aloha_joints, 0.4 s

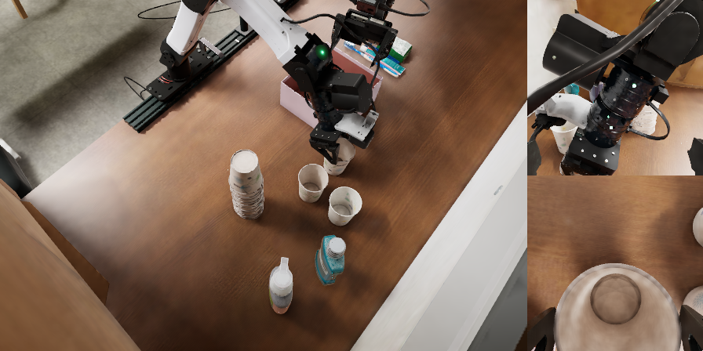R joints 8 119 88 -33 2 0, 491 -185 88, 41 3 -91, 13 -99 3, 71. L joints -23 111 62 47 53 1, 407 -69 250, 25 -97 -1, -97 -25 2, 91. Camera 665 -661 871, -30 35 -89, 76 65 0
[-0.400, 1.938, 1.089, 0.814, 0.925, 0.021, 0.96, 0.143, 2.072, 1.531, -0.579, 0.034, 0.002, 0.74]

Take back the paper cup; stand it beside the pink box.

[-0.400, 1.938, 1.089, 0.814, 0.925, 0.018, 0.97, 0.143, 2.073, 1.531, -0.587, 0.041, -0.007, 0.69]
